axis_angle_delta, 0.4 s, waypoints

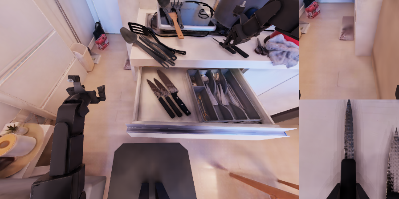R 674 -357 19, 40 15 -91, 37 -93 1, 16. L 513 300 -104, 93 2 -37, 1 -100 -1, 99. Base. Camera 217 25 282, 50 -2 -86, -1 -100 1

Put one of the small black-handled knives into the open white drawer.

right position: -0.5 -0.4 1.9; rotation: 0.12 -0.10 -0.99 0.3; gripper: 0.0
left position: 0.0 0.0 0.0
base: 0.0 0.0 0.0
